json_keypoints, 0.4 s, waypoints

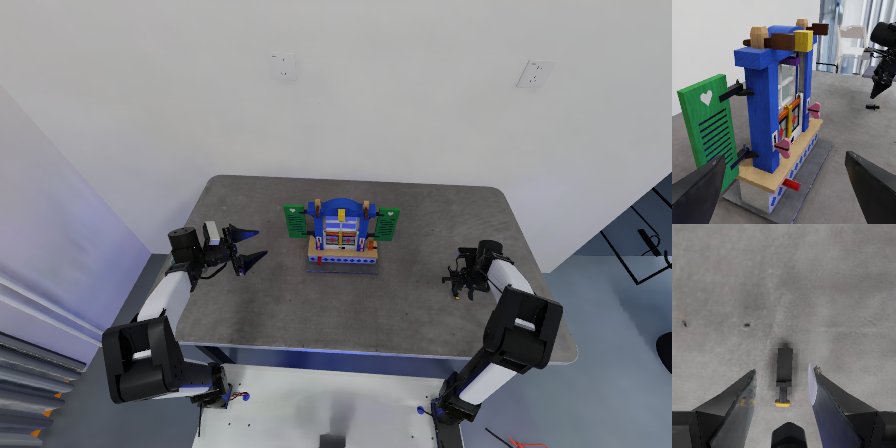R 348 -399 57, 27 2 -96, 5 -100 0, 32. L 344 231 243, 49 -86 -14, -87 -50 1, 75. Camera -105 -5 890, 64 3 -77, 5 -100 1
{"right": {"points": [315.0, -401.2, 172.5, 346.7, -373.2, 57.2, 349.1, -425.4, 57.0]}, "left": {"points": [285.2, 333.9, 259.6, 302.5, 207.0, 243.7, 385.3, 254.2, 242.3]}}

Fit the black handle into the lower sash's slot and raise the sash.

{"right": {"points": [222.6, -407.7, 145.5, 295.6, -379.1, 51.1, 295.8, -430.5, 49.7]}, "left": {"points": [285.2, 333.9, 259.6, 301.9, 206.6, 243.7, 385.9, 254.7, 242.2]}}
